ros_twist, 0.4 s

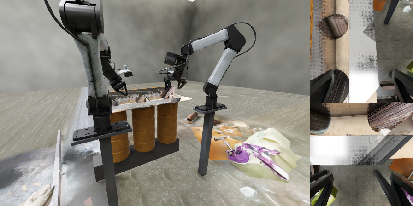R 187 -154 106, 40 3 -91, 1 -100 -3, 97. L 224 167 113, 12 -56 -82, -99 2 -15, 98. Camera -483 332 238, 85 -45 -28, -46 -89 -1

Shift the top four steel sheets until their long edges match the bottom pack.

right_twist: {linear: {x: 0.000, y: 0.000, z: 0.000}, angular: {x: 0.01, y: 0.01, z: 0.00}}
right_gripper: {position: 0.098}
left_twist: {linear: {x: 0.000, y: 0.000, z: 0.000}, angular: {x: 0.00, y: 0.00, z: 0.00}}
left_gripper: {position: 0.098}
